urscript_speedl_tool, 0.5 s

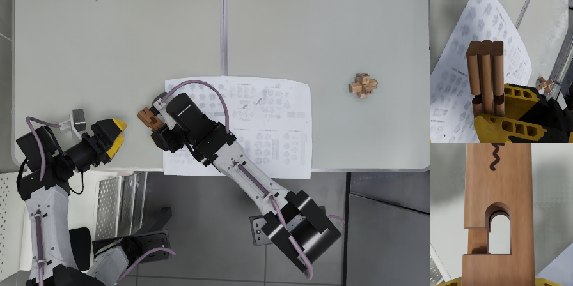R -137 902 69, -67 74 8, 61 49 61, 28. L -231 850 60, 69 49 53, 33 -87 38, 72. Camera 990, 0 100 4, 100 0 0

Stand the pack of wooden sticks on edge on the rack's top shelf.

speedl(in_tool([0.001, 0.000, 0.000, 0.00, 0.01, -0.01]), a=5) # right
rq_move(207) # right
speedl(in_tool([0.000, 0.000, 0.000, 0.00, 0.00, 0.00]), a=5) # left
rq_move(59) # left
